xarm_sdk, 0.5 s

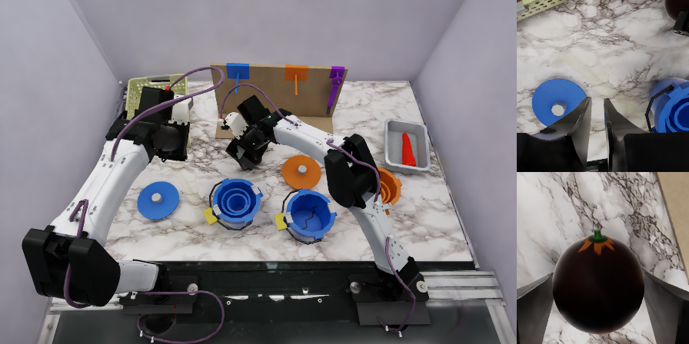R 412 65 31, 23 44 -87, 88 -48 -1, 89. L 323 245 193, 56 -10 -82, -19 -98 -1, 15. Camera -109 44 852, 49 -1 -87, -1 -100 0
right.set_servo_cartesian([412.3, 64.8, 30.9, -179.1, -29.8, 61.2])
right.set_gripper_position(847)
left.set_servo_cartesian([322.7, 245.0, 193.1, -179.6, -34.6, -11.3])
left.set_gripper_position(143)

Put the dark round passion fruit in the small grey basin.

right.set_servo_cartesian([413.7, 67.9, 29.6, -179.2, -30.3, 61.0])
right.set_gripper_position(850)
left.set_servo_cartesian([322.6, 245.1, 193.1, -179.6, -34.6, -11.3])
left.set_gripper_position(132)
